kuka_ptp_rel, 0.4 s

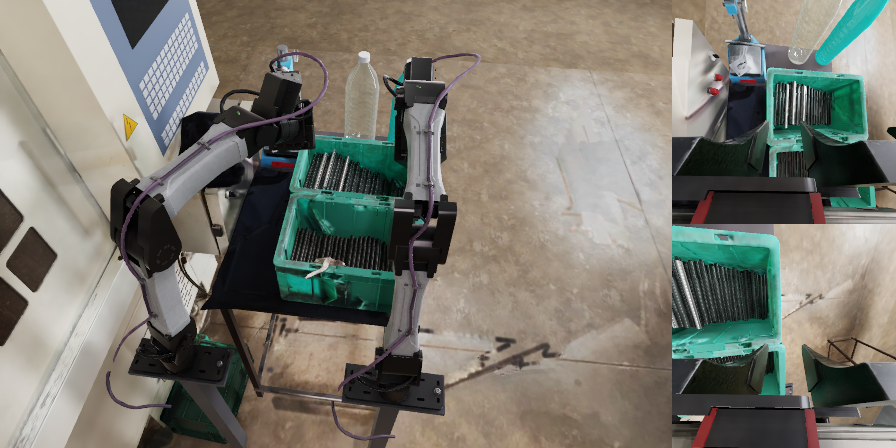R joints 3 111 124 -75 12 -2, 419 -247 247, 47 -18 -87, -3 -98 19, 54. L joints -28 99 99 -37 -16 -24, 437 29 267, 81 -13 -57, -3 -98 18, 50. Camera -326 -149 956, 61 8 -79, 13 -99 0

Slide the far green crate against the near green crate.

R: GRIP(54.5)
L: PTP_REL {A1 -0.03, A2 -0.03, A3 0.08, A4 -0.15, A5 -0.02, A6 -0.02}
L: GRIP(50.8)
